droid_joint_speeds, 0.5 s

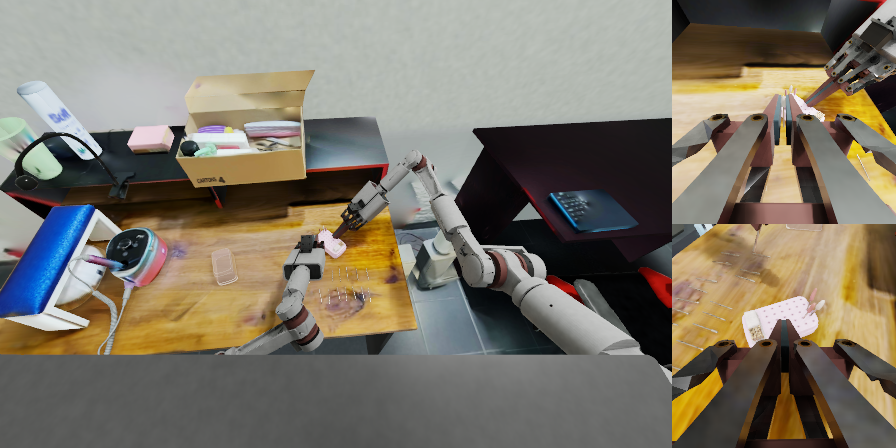R joints 148 -98 -84 -23 33 98 -112, 584 -13 43, -31 63 -71, 90 44 1, 0. L joints -83 -95 160 -107 55 80 -64, 525 53 106, 81 -7 -58, -2 -100 10, 5. Torso joints 625. Base. Head 0 55. Camera 114 -3 765, 58 -1 -82, 0 -100 1

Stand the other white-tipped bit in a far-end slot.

[0.00, 0.00, 0.00, 0.00, 0.00, 0.00, 0.00, 1.00, 0.16, 0.04, -0.11, 0.18, 0.48, -0.43, -0.20, 0.99, 0.000, 0.000, 0.000, 0.000, 0.00, 0.00]
